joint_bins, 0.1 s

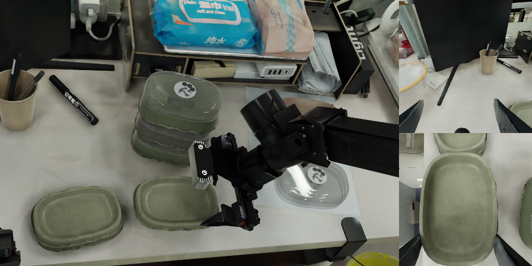R joints 29 103 66 -32 -26 -54, 304 -45 59, 3 54 -84, 100 -3 2, 81. L joints 1 2 1 -5 -6 2, 244 328 142, 98 12 -13, 12 -99 -4, 88. Camera -105 192 772, 59 -27 -76, -17 -96 21

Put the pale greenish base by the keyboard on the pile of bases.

133 131 132 129 129 131 216 128 128 128 128 128 128 255
